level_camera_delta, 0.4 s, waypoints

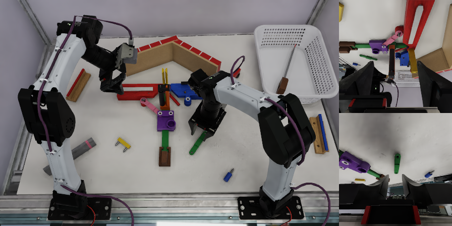R 78 875 414, -6 100 -4, 85 3 -53, 41. L -182 756 563, 64 77 0, 1 0 100, 87. Camera 929, -3 87 50, 100 3 0

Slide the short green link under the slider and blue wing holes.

R506501500504507494499 L500500500500500500501
